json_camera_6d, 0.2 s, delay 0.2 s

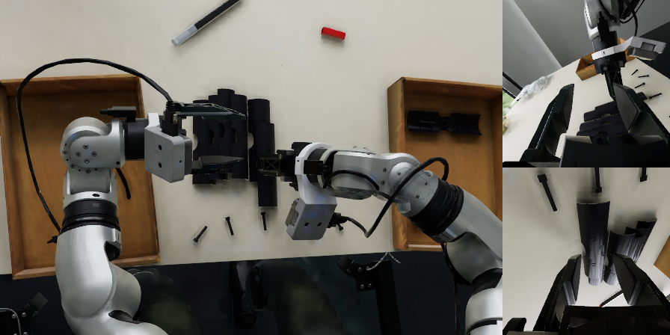R 33 -3 849, -52 -4 85, -85 -4 -52, 39. L -20 -35 747, 97 -2 22, -6 94 33, 50. Camera 847, 21 -13 -97
{"right": {"position": [0.033, -0.003, 0.849], "rotation": [-0.057, 0.998, 0.009, -0.852, -0.044, -0.522], "gripper": 0.039}, "left": {"position": [-0.020, -0.035, 0.747], "rotation": [0.217, 0.337, -0.916, -0.055, 0.941, 0.333], "gripper": 0.050}}

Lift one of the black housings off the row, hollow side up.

{"right": {"position": [0.027, -0.003, 0.865], "rotation": [-0.054, 0.998, 0.011, -0.856, -0.041, -0.515], "gripper": 0.039}, "left": {"position": [-0.020, -0.035, 0.747], "rotation": [0.217, 0.336, -0.917, -0.055, 0.942, 0.332], "gripper": 0.050}}
